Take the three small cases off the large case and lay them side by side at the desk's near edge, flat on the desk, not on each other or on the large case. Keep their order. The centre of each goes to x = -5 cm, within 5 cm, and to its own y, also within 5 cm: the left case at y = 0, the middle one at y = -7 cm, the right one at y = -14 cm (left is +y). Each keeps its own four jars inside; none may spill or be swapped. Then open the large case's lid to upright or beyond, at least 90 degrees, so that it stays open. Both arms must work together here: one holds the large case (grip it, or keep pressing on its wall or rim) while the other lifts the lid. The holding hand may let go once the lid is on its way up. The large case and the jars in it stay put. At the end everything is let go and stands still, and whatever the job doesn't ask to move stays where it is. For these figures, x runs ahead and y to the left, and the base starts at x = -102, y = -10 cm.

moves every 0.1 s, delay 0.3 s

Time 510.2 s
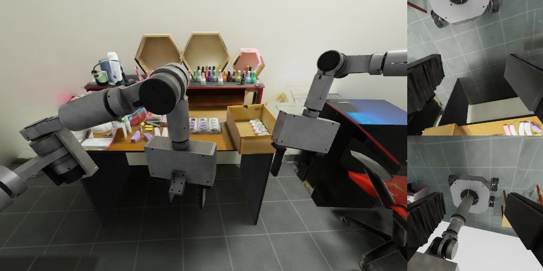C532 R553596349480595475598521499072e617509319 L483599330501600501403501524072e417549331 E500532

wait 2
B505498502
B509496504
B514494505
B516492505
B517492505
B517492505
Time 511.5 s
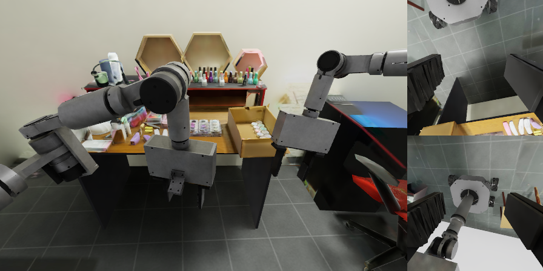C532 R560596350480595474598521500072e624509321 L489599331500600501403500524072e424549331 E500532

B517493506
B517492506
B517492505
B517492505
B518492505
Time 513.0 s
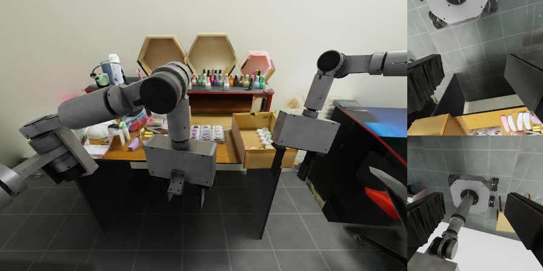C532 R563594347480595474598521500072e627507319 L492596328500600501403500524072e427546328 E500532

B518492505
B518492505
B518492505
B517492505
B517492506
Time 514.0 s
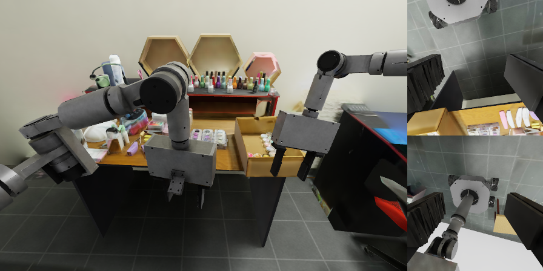C532 R556599349480595474598521500072e621512320 L486601330500600501403500524072e421551330 E500532

B518492505
B518493506
B517493506
B517493506
B517492506
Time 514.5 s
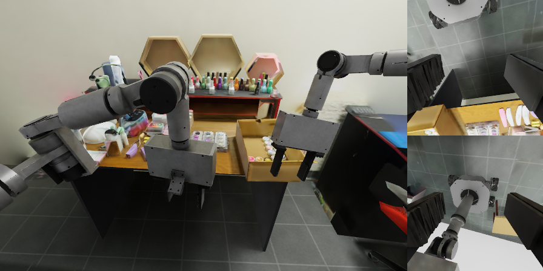C533 R557597351480595474598521501072e622510323 L487599332500600501403500524072e422549332 E500532

B517492505
B517492505
B517492505
B517492505
B518492505
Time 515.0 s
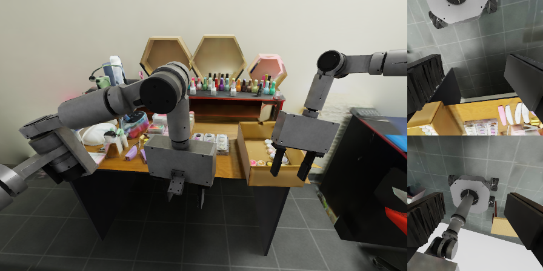C532 R558596349480595474598521500072e622509321 L488599330500600501403500524072e422549330 E500532

B518492506
B518492506
B517492506
B517492505
B517492505
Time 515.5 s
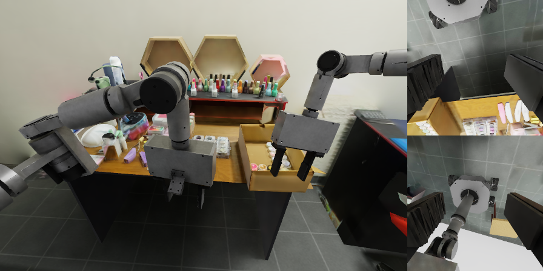C532 R559597352480595474598521501072e624510324 L489599332500600501403500523072e424549331 E500532

B517492505
B518492505
B517493506
B518493506
B517492505
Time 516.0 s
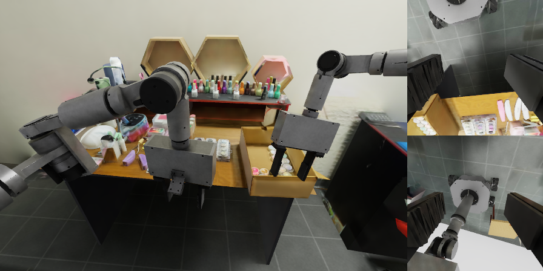C533 R558596348480595474598521500072e622509319 L488598329500600501403500524072e422548329 E500532

B517492505
B517492506
B517492505
B518492505
B518492506
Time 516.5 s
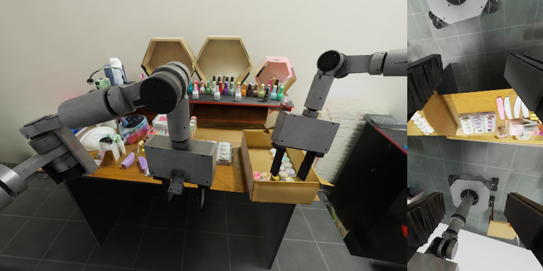C532 R561594350480595474598521500072e625507321 L490597330500600501403500524072e425547330 E500532

B518492506
B517492506
B517492506
B517492505
B517492505
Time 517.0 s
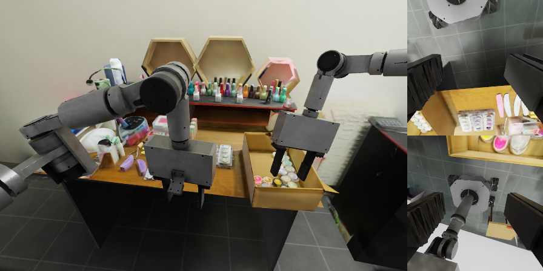C533 R557602350480595474598521500072e621515321 L487604331500600501403500524072e421554331 E500532

B517492505
B517492505
B517493505
B518493505
B518493506
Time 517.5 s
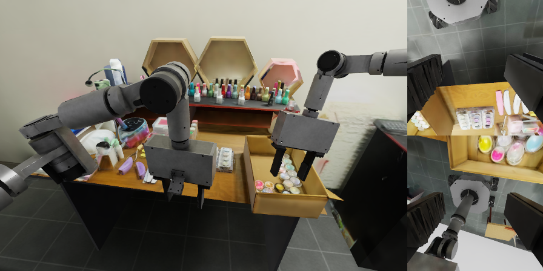C533 R558597349480595474598521500072e622510321 L488599330500600501403500524072e422549330 E500532

B518492506
B517492506
B517492505
B517492505
B517492505
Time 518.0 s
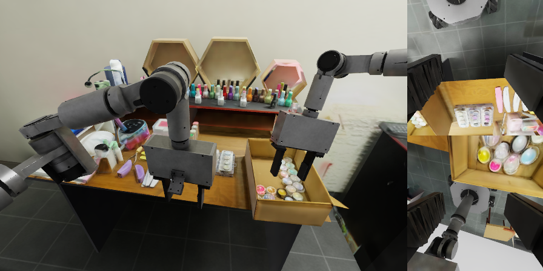C532 R556596353480595474598521501072e621509324 L486599333500600501403500523072e421548333 E500532

B517492506
B517492506
B518492505
B518492505
B518492505
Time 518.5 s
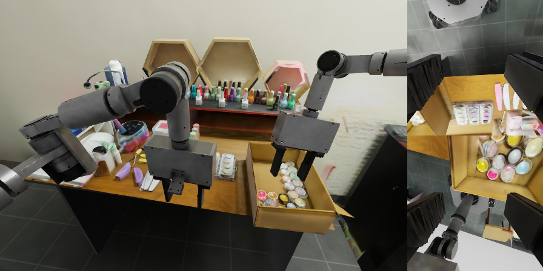C532 R558597352480595474598521501072e622510324 L488599332500600501403500523072e422549332 E500532

B517492505
B517492506
B517492506
B517492506
B517492505
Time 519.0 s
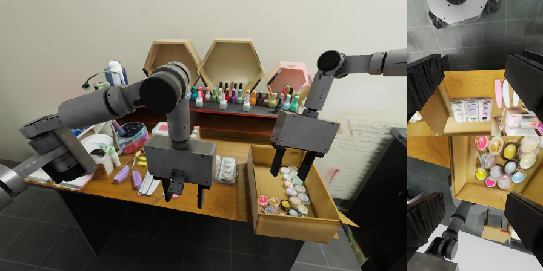C533 R556598353480595474598521500072e620511324 L485600334500600501403500524072e420550334 E500532

B517492505
B517492505
B517492505
B518492506
B518492506
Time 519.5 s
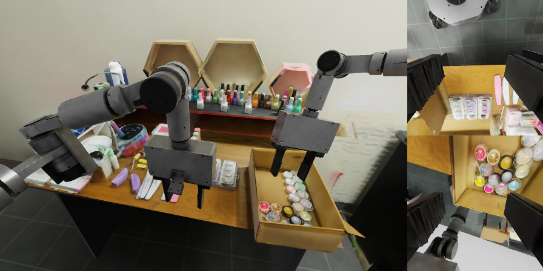C533 R559597349480595474598521500072e623510321 L488600330500600501403500524072e423550330 E500532

B518492505
B517492505
B517492505
B517492506
B517492506
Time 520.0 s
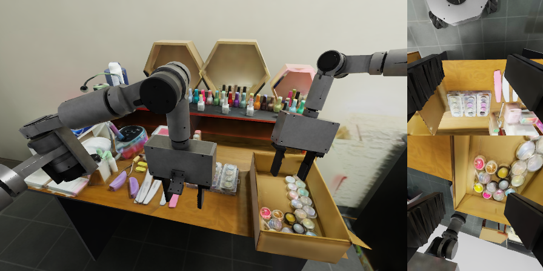C533 R559599351480595474598521500072e623512323 L488601332500600501403500524072e423551332 E500532

B517492506
B517492505
B517492505
B517492505
B518492505
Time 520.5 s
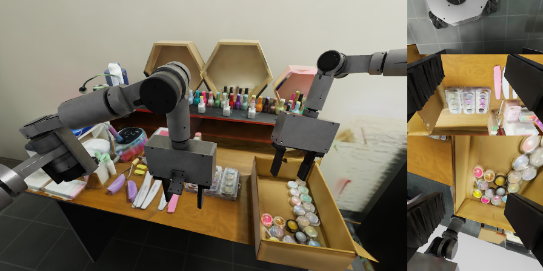C533 R560598350480595475598521500072e624511321 L489601331500600501403500524072e424550331 E500532

B518493506
B518493506
B517492506
B517492506
B517492505
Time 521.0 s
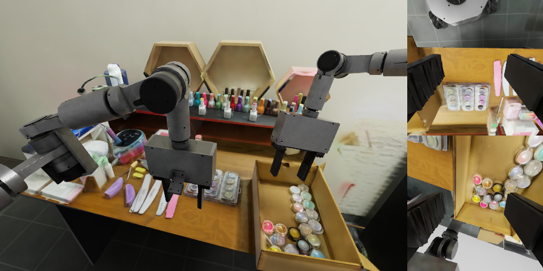C533 R560598350480595474598521501072e624511322 L490600331500600501403500523072e424550330 E500532

B517492505
B517492505
B517492505
B517492506
B517492506
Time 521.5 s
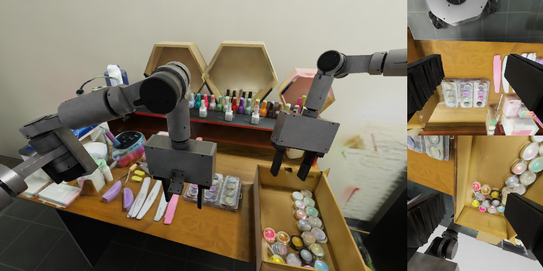C532 R558597349480595474598521500072e622510320 L487600330500600501403500524072e422549330 E500532

B517492505
B518492505
B518492505
B518492506
B517492506
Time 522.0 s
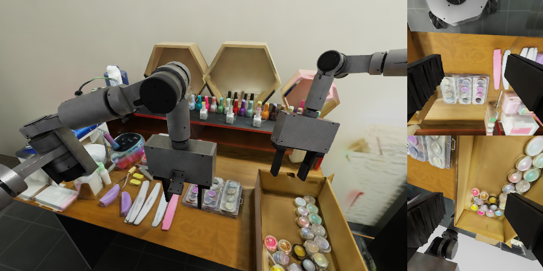C533 R562595352480595474598521501072e626508324 L492597333500600501403500523072e426547332 E500532

B517492506
B517492505
B517492505
B517492505
B517492505
